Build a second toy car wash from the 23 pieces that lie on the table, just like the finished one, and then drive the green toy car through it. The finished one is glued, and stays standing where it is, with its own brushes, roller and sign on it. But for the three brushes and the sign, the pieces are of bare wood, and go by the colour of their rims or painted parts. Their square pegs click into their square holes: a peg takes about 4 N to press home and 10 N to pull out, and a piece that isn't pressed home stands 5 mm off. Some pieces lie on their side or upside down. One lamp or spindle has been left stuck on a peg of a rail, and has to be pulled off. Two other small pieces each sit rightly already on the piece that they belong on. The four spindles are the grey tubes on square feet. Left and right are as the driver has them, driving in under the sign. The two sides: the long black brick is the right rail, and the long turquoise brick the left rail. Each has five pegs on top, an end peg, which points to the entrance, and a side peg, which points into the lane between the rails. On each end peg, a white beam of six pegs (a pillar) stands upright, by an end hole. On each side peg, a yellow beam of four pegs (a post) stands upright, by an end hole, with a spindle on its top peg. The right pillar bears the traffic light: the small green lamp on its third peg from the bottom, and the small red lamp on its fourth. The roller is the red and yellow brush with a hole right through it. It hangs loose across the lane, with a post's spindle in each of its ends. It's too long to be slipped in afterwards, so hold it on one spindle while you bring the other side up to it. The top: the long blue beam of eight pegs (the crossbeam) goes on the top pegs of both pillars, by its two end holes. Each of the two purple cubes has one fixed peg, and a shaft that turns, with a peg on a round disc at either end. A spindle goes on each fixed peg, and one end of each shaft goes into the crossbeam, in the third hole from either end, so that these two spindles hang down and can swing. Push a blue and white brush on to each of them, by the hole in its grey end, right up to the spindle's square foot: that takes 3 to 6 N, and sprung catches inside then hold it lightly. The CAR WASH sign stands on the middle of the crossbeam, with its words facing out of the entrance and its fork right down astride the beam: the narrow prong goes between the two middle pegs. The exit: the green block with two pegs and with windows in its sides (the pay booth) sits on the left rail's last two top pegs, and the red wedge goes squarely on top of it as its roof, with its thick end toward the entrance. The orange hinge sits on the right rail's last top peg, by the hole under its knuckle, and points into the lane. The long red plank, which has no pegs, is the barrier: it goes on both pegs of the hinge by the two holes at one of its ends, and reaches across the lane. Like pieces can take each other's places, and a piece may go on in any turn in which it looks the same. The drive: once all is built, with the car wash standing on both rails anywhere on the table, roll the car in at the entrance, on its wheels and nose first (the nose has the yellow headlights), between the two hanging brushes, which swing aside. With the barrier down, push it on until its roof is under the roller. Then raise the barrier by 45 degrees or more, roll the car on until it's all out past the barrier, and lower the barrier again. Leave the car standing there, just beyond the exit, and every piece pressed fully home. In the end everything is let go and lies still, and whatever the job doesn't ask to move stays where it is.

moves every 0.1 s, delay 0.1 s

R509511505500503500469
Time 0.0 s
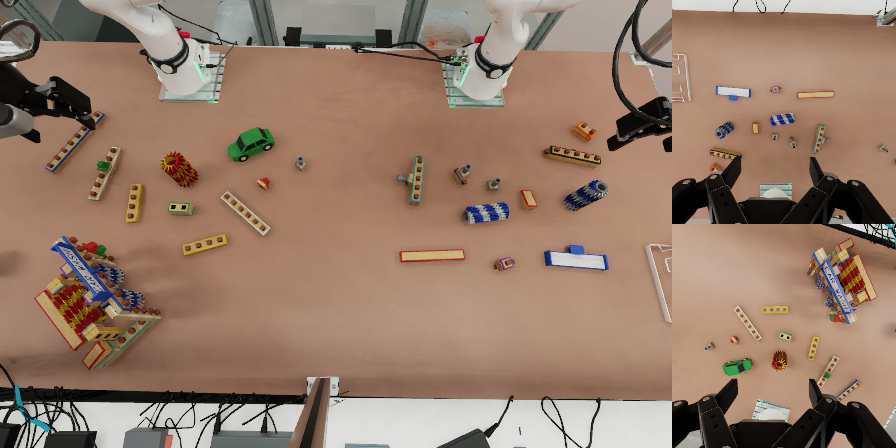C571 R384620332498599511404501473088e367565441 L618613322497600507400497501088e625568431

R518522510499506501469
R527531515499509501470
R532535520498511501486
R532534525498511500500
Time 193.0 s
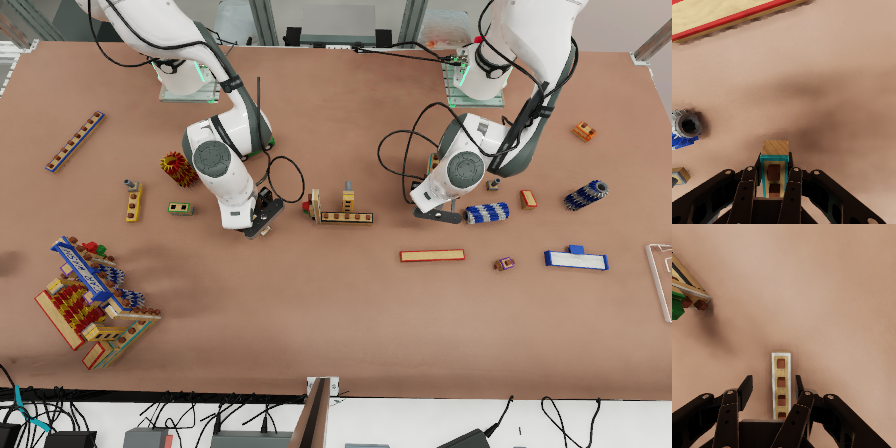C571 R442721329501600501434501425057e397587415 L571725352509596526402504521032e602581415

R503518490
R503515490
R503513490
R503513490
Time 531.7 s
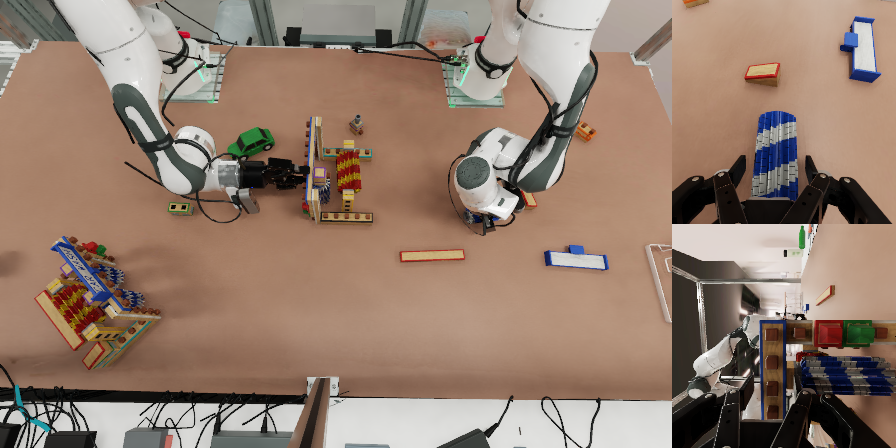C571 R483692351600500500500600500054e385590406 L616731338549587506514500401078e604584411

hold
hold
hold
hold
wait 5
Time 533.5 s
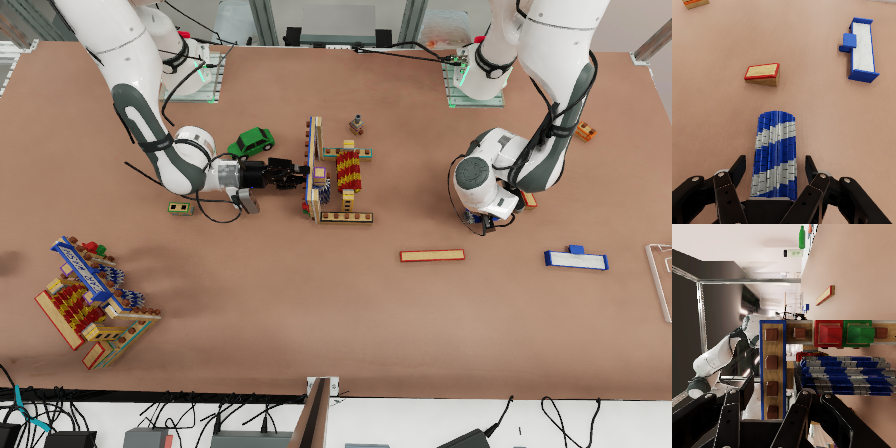C571 R483692351600500500500600500054e385590406 L616731338550587507513500401078e604584411

L500500500500500500460
L500500500500500500460
L500500500500500500460
L500500500500500500460
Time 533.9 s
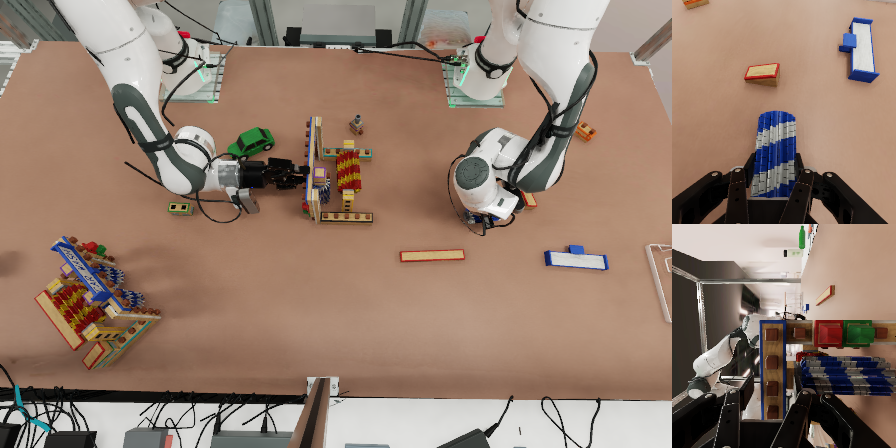C571 R483692351600500500500600500054e385590406 L616731338550587507513500401053e604584411

L500500500500500500460
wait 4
R485499501 L500489500500500502490
R470498501 L500478500500500504490
R466497502 L500475500500500504490
R471480505 L499474502501500509490
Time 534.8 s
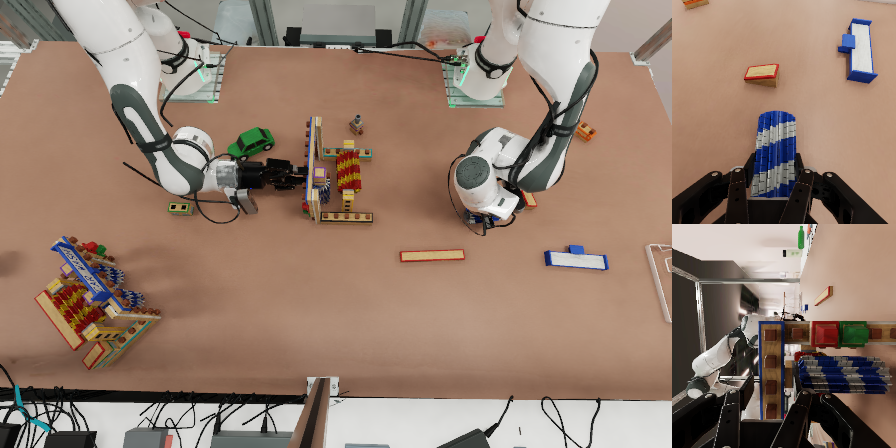C571 R479693350600501500499600500054e384589406 L616729337549587506514499401053e605583412

R480463509 L498478505502501514490
R489450514 L497482510503501519490
R493456516 L498488511502501517490
R496455517497499507500 L495491513501501519490
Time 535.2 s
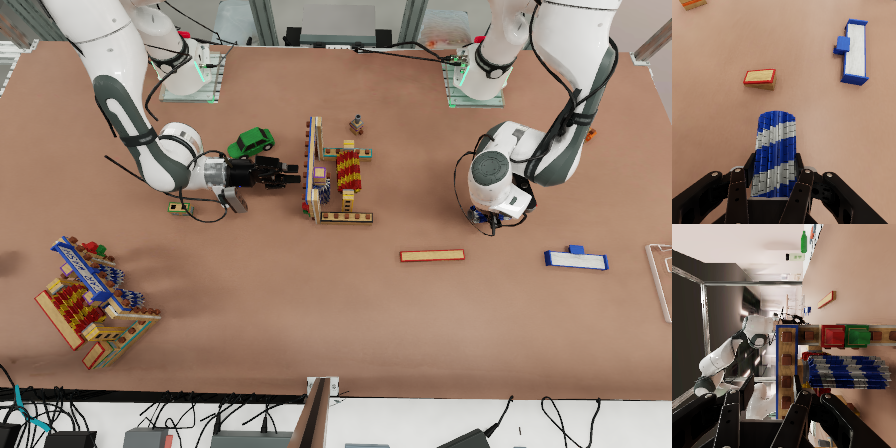C571 R475684350600499499501600499054e381584411 L616724337541591507513502401053e609579415

R498456518495499513500 L491492514501501522490
R500460517495499515500 L489493514500501522490
R503455521493499517500 L490492514499502523490
R504453524492499519500 L491491514499502524490
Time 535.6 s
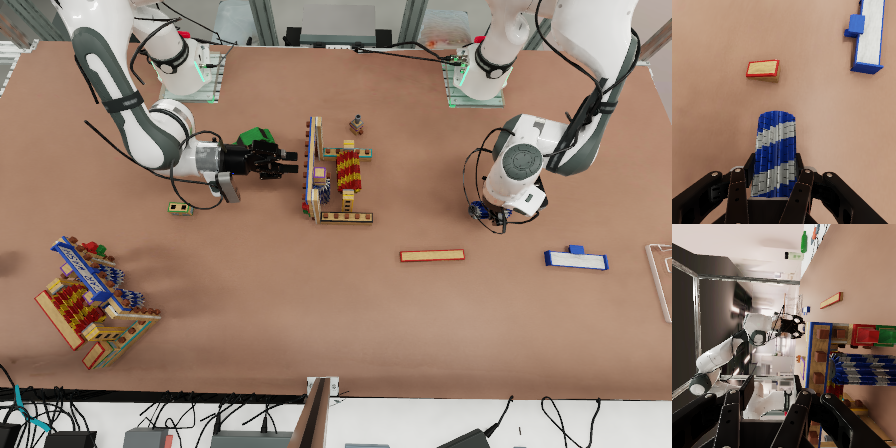C571 R476673352599511500489599493054e379575423 L615723339525596509512506401053e615576417

R502461523493499517500 L491491513498502521490
R506465529493498517500 L492490512498501522490
R510470535493497518500 L491489512497501522490
R510479533494498516500 L492490510497501520490
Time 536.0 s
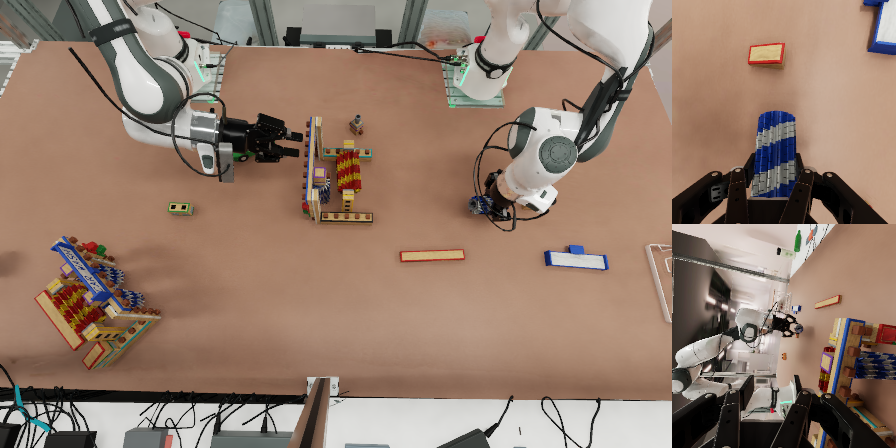C571 R480662357596529499471594484054e376567439 L612722342505599511509510401053e619574420

R514486537494497517500 L494490510496501520490
R517492541493497518500 L493489509496501521490
R514497537495497516500 L494490508495501519490
R517498539494496516500 L496489509495500519490
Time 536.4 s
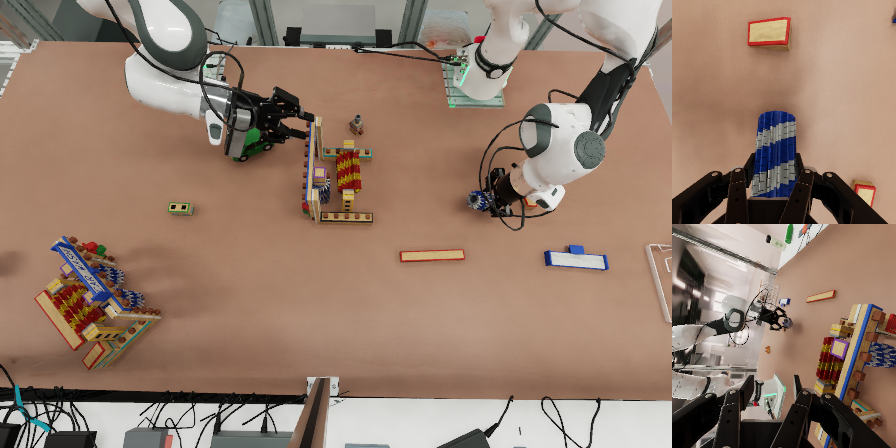C571 R486658367589546499455586476054e375564450 L610721345485598510505511401053e623573422

R517500540494496517500 L496489510496500520490
R514500535495496516500 L496488510496500519490
R517500537494496516500 L496487510496500520490
R519499538494495517500 L495487510496500521490
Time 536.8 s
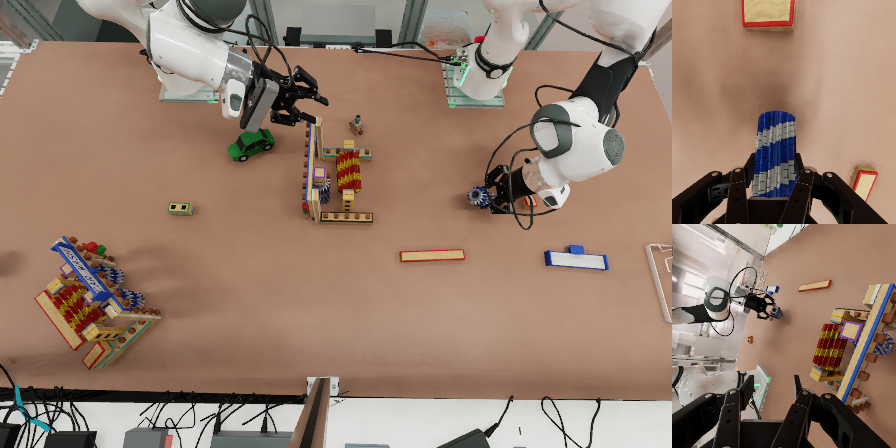C571 R492658378580560500443576469054e375563456 L608720347468594509503511401053e626572423

R517499533495496515500 L495487509496500518490
R519498534495495516500 L495487509495500519490
R521497535495495516500 L494488509495499520490
R519497529496495514500 L495489508495499519490
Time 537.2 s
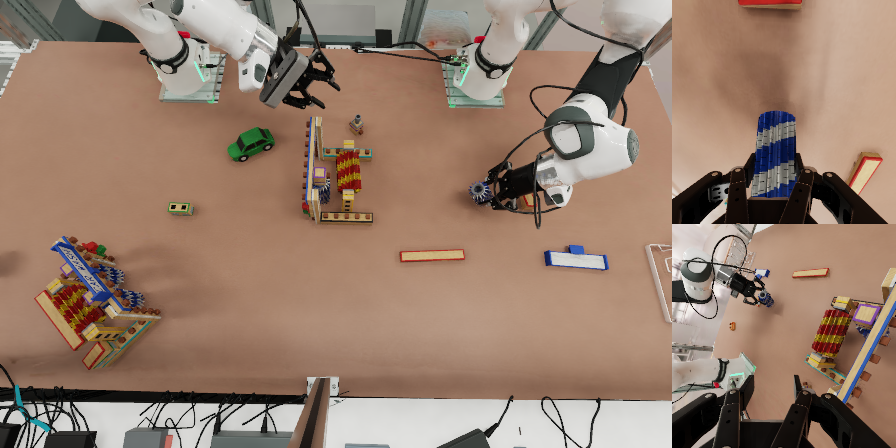C571 R498659388567574500432561460054e375563459 L606718350451586509499510400053e629572423

R522497531496495514500 L496490508495499519490
R523498533496494516500 L495491506495498521490
R521500529497495515500 L495493504495498519490
R523506531498494516500 L496496504495498519490
